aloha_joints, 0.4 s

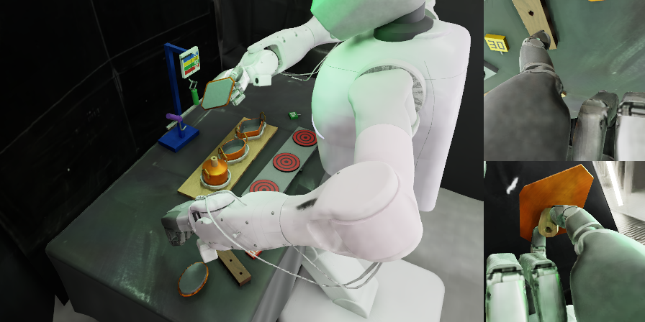R joints 77 -35 2 94 1 3 -7, 421 111 314, -35 90 25, -58 -42 70, 17, tips -42 -83 196, -40 -108 195, -24 -79 95, -4 -82 90, 15 -87 80. L joints 75 -100 -12 107 -111 -4 0, 349 440 100, 11 2 -99, 99 5 11, 92, tips -60 47 196, -60 156 196, -25 78 98, -4 80 93, 15 85 83. Camera -16 879 870, 32 -66 -68, -90 -43 -2
[1.308, -1.750, -0.204, 1.874, -1.935, -0.067, 0.001, 0.97, -0.060, 0.047, 0.196, -0.060, 0.156, 0.196, -0.025, 0.078, 0.098, -0.004, 0.080, 0.093, 0.015, 0.085, 0.083, 1.347, -0.609, 0.041, 1.639, 0.021, 0.060, -0.127, 0.18, -0.042, -0.083, 0.196, -0.040, -0.108, 0.195, -0.024, -0.079, 0.095, -0.004, -0.082, 0.090, 0.015, -0.087, 0.080]

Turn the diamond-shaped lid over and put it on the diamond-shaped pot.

[1.052, -1.781, -0.052, 1.813, -2.113, -0.066, 0.005, 1.00, -0.060, 0.047, 0.197, -0.060, 0.156, 0.196, -0.025, 0.078, 0.098, -0.004, 0.080, 0.093, 0.015, 0.085, 0.083, 1.347, -0.609, 0.041, 1.639, 0.021, 0.060, -0.127, 0.00, -0.042, -0.083, 0.196, -0.040, -0.108, 0.195, -0.024, -0.079, 0.095, -0.004, -0.081, 0.090, 0.015, -0.087, 0.080]
